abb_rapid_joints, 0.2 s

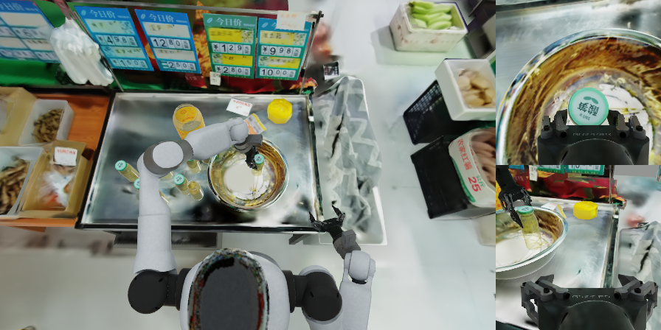R joints -120 73 72 135 21 -31 -38, 307 -340 192, 80 22 -55, 27 -96 0, 102. L joints 149 82 -78 -63 -67 21 47, 543 -70 125, -5 -33 -94, -99 14 0, 62. Camera 43 -29 1297, 38 0 -92, 2 -100 0
T_ROB_R: MoveAbsJ [-120.1,73.3,72.2,135.3,20.8,-31.4,-38.3], vmax, fine, tool0;
T_ROB_R: g_MoveTo 101.8;
T_ROB_L: MoveAbsJ [149.1,82.3,-78.3,-62.7,-67.3,20.6,47.3], vmax, fine, tool0;
T_ROB_L: g_MoveTo 61.7;

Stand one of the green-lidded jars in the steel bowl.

T_ROB_L: MoveAbsJ [150.4,82.5,-78.2,-62.0,-67.1,19.8,46.7], vmax, fine, tool0;
T_ROB_L: g_MoveTo 80.4;
